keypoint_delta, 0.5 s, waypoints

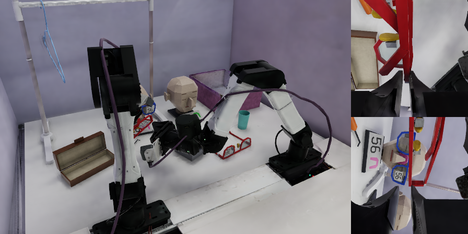R -71 491 792, -81 12 57, -20 -98 -8, 15. L -166 482 713, 19 98 7, 82 -12 -57, 10. Camera 610, 0 49 87, 100 -1 0

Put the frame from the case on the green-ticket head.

R475496510499495501502503502 L500499500491501507507499496
